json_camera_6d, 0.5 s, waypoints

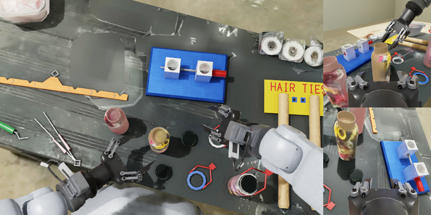R 123 26 1070, -44 -23 87, 30 -95 -10, 48. L -44 107 1033, 74 -42 53, 58 80 -18, 82. Camera 1134, 0 -22 -98
{"right": {"position": [0.123, 0.026, 1.070], "rotation": [-0.846, -0.218, -0.486, 0.300, -0.949, -0.098], "gripper": 0.048}, "left": {"position": [-0.044, 0.107, 1.033], "rotation": [0.349, -0.435, -0.830, 0.575, 0.798, -0.177], "gripper": 0.082}}

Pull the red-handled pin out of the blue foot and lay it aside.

{"right": {"position": [0.183, -0.083, 1.076], "rotation": [-0.920, 0.014, -0.393, 0.096, -0.961, -0.259], "gripper": 0.042}, "left": {"position": [-0.044, 0.107, 1.033], "rotation": [0.349, -0.435, -0.830, 0.575, 0.799, -0.177], "gripper": 0.082}}
